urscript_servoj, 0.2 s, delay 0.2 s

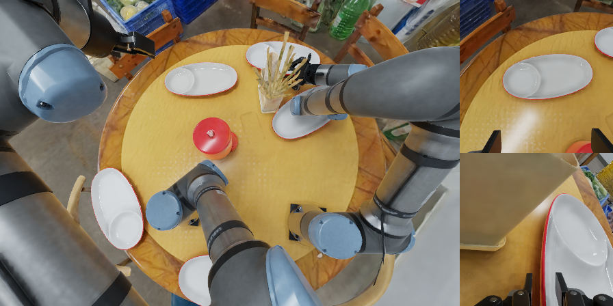R joints -82 -133 -113 18 128 -81, 650 -117 37, 43 69 -58, 81 -1 58, 26. L joints -44 -54 -111 -85 69 41, 380 317 413, 48 -1 -88, 1 -100 2, 87. Camera 74 25 767, 22 9 -97, 13 -99 -6
servoj([-1.4227, -2.3129, -1.9785, 0.3115, 2.2408, -1.4061]) # right
rq_move(178) # right
servoj([-0.7648, -0.9467, -1.9395, -1.4767, 1.2079, 0.7214]) # left
rq_move(1) # left

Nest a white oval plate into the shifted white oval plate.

servoj([-1.5153, -2.2066, -1.9871, 0.1003, 2.3063, -1.5216]) # right
rq_move(176) # right
